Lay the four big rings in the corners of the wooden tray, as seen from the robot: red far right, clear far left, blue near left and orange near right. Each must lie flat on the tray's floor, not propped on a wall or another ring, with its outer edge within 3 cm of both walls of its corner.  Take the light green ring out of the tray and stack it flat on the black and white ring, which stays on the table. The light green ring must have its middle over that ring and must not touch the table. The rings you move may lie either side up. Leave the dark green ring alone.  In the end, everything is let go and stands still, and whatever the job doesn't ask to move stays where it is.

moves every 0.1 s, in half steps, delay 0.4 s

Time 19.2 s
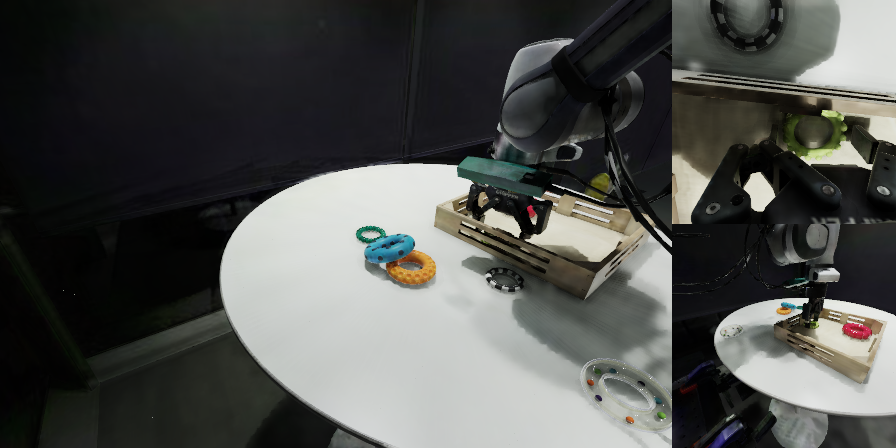C529 R579591389500600501434500576081e619460298

R503498495
R502498498
hold
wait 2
R502496500500500500460
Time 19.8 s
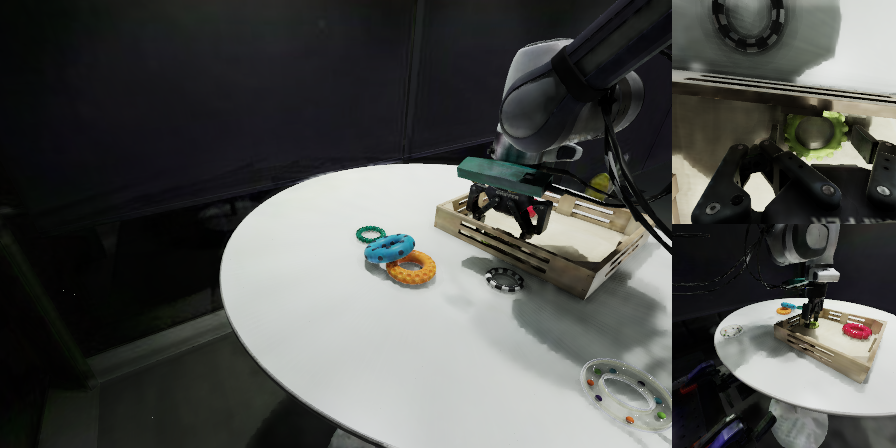C529 R579591389500600500434500576081e619460298

R502496500500500500460
R502496500500500500460
R500496500500500500460
R500498498500500500460
R500498498500500500460
R500484498500500500460
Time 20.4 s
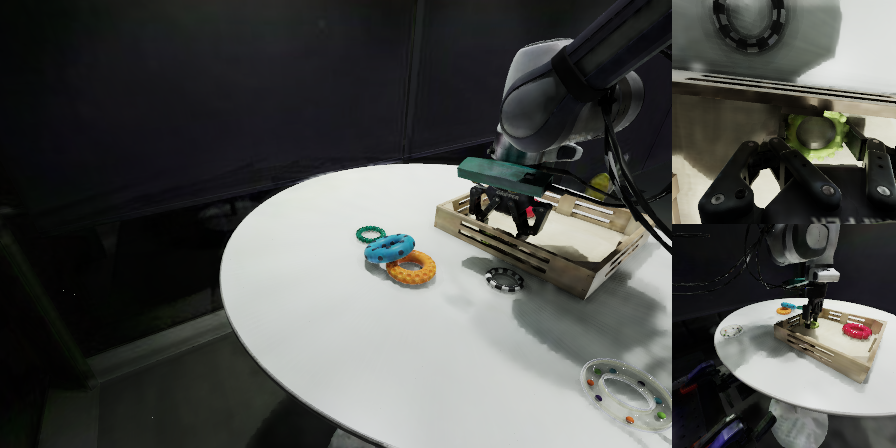C529 R580591389500600500435500576066e619460298

R500470498
R500430498
R500398498
R500386492
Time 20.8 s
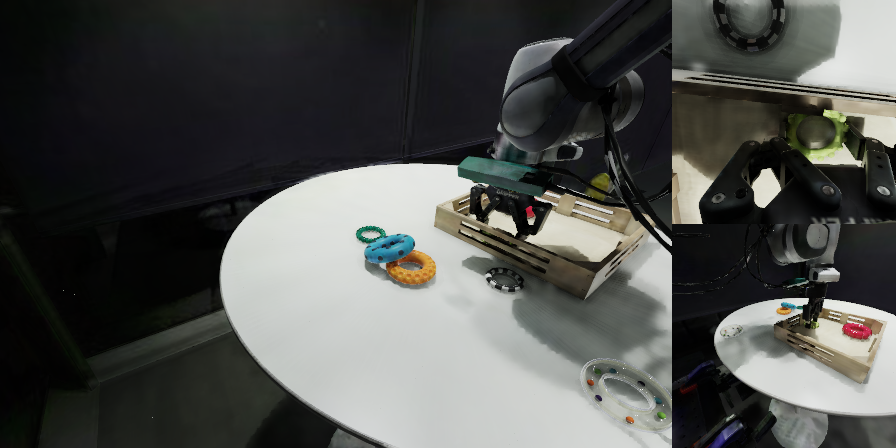C529 R580591389500600500435500576066e619459298

R501390486502496498490
R494424456504490497490
R485460430503486495490
R473490389503478495490
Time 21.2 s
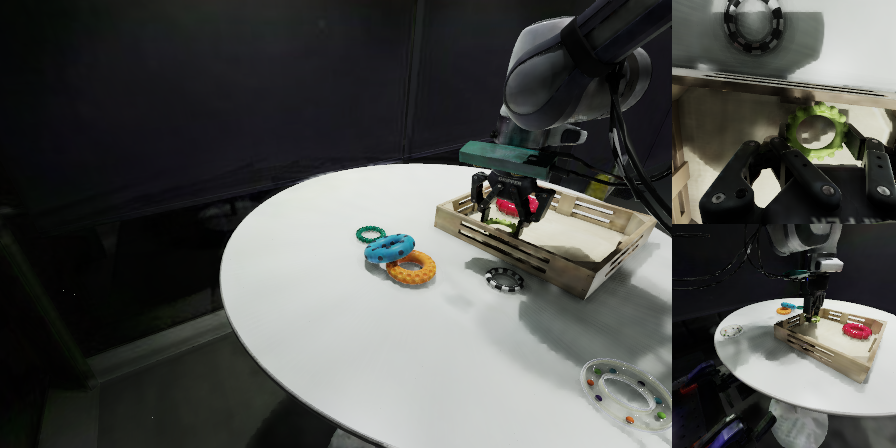C529 R579582389499600499434500575066e622457295

R465506358503470493490
R465520356503470495490
R467526366506472499490
R482532406508482500490
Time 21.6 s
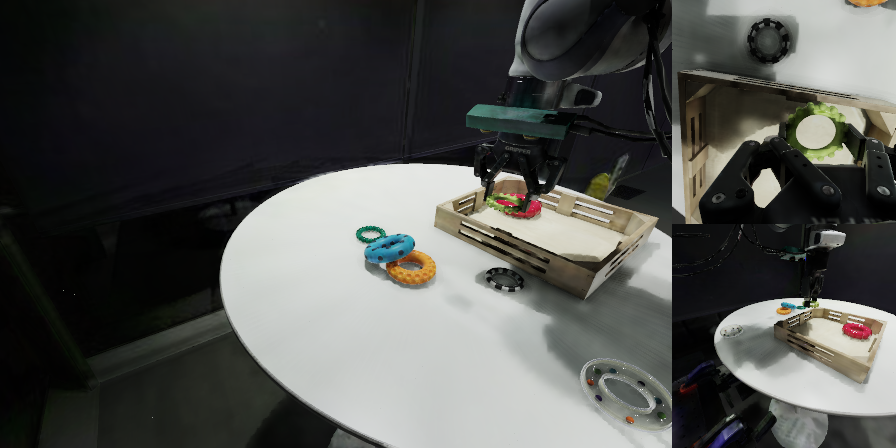C529 R576569382498600498429500570066e627450288

R495536440508488500490
R505526473508496500490
R506516491508500500490
R506506499508500500490
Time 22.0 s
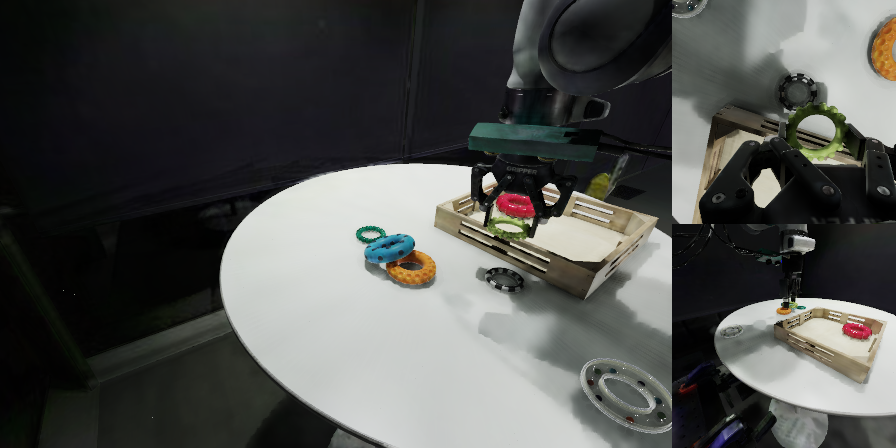C529 R569572362500600497418502558066e630447282

R504502501508500500490
R502500502506500501490
R504502501506500499490
hold
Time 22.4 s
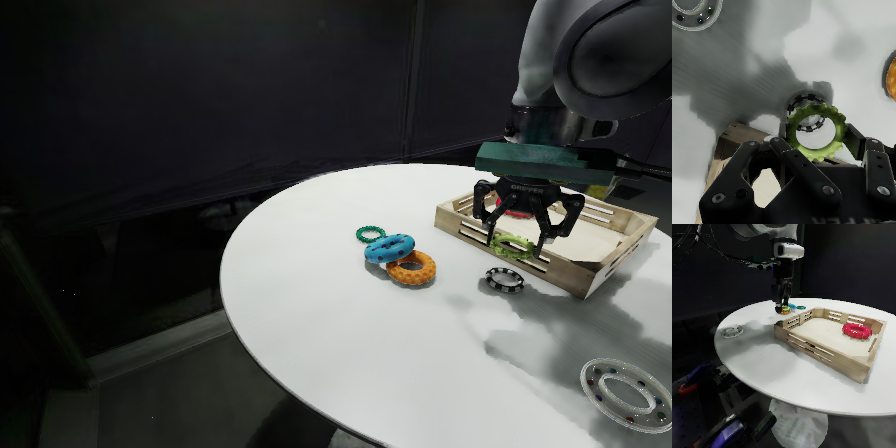C529 R569576358500600497417502556066e631446280

hold
hold
hold
hold
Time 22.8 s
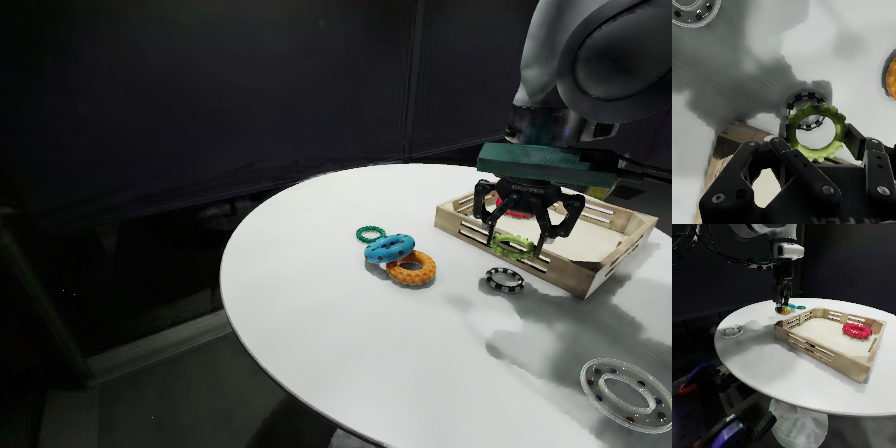C529 R569576359500600499417501555066e631446280

hold
hold
R500530500
R500560500
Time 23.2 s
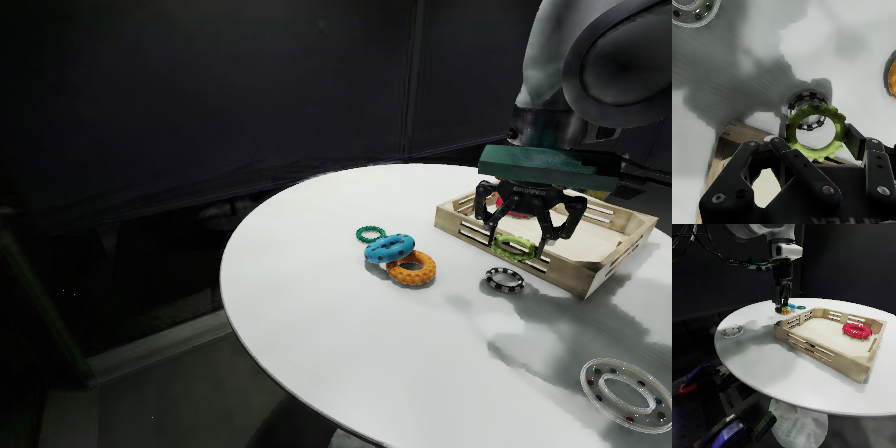C529 R569576358500600500417500556066e631446280

R500570500
R498574502
R495560505
R493546507
R493534507
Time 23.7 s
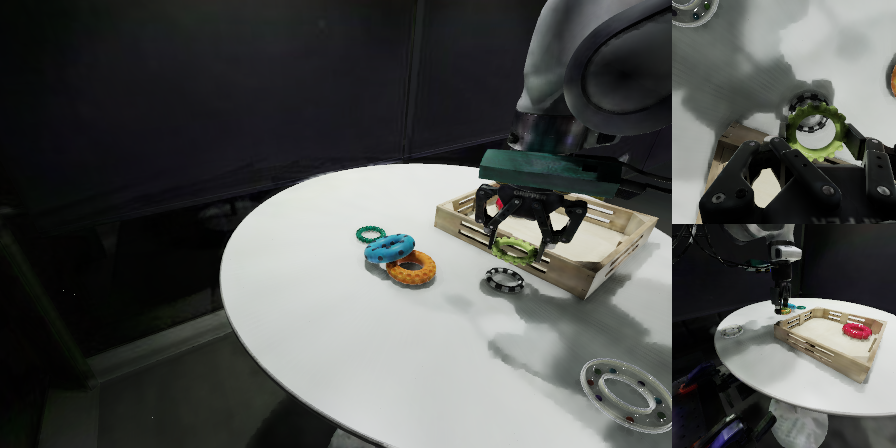C529 R570578358500600500417500556066e631446280

R493526507
R493520505
R493516505
R493514505
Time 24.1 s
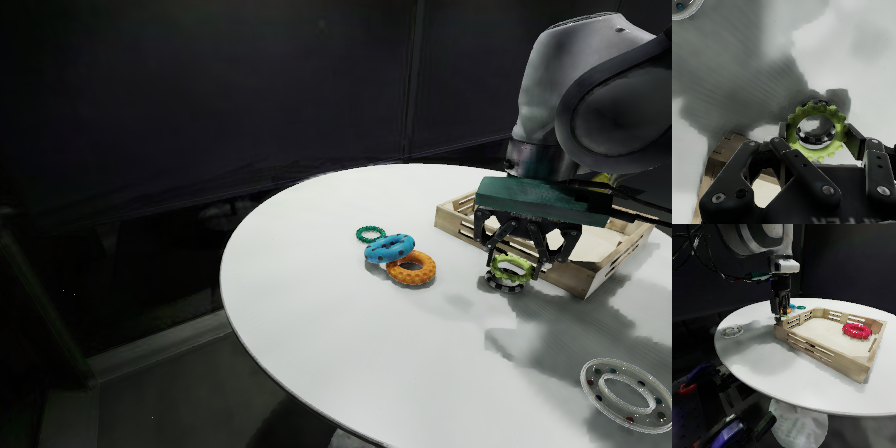C529 R570586357502600501417501556066e627448282

R493512505
R493512505
R493512507
R495508507
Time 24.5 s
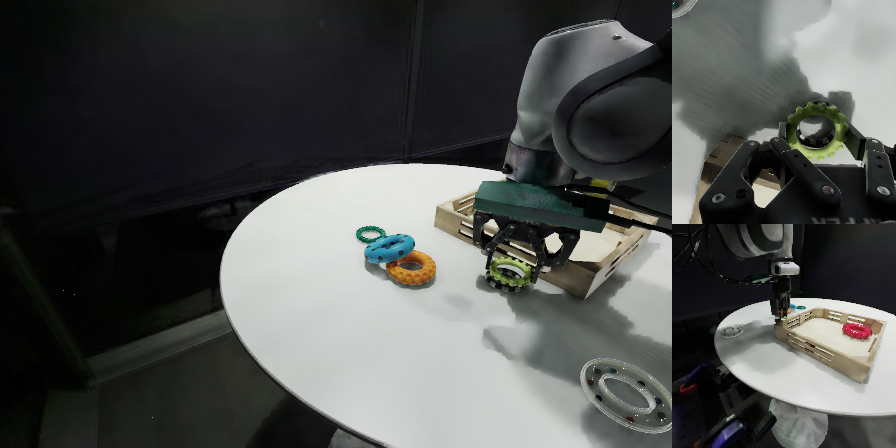C529 R570587357502600501417501556066e626449283

R495504507
R495500507
R495498505
hold
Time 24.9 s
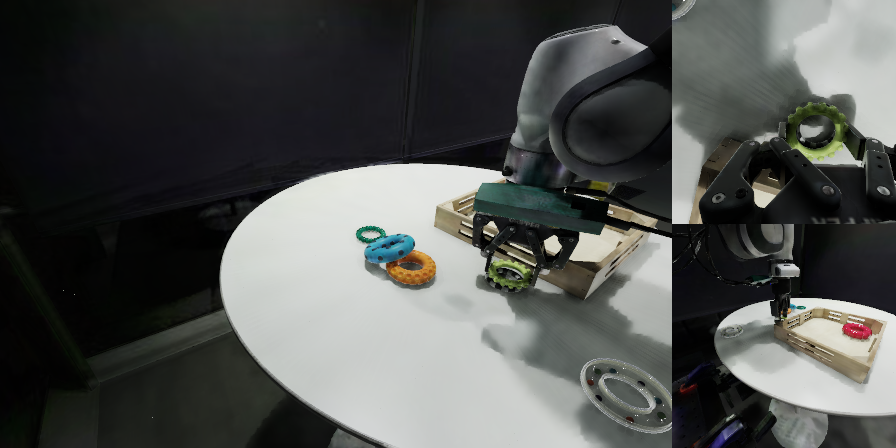C529 R570589357500600500418500557066e625449284

hold
hold
R503500495
R503500495
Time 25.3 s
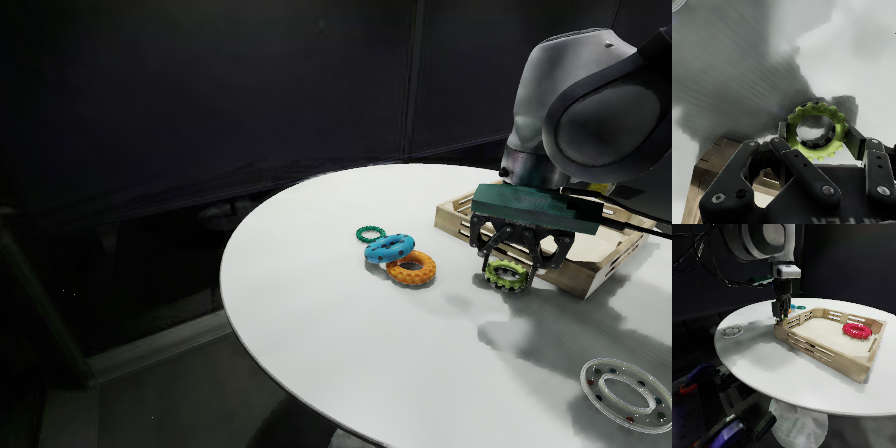C529 R569589359500600500417500556066e624450284

R503500495
R503500495
R503500495
R502500498
R502498498
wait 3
R500498500500500502515
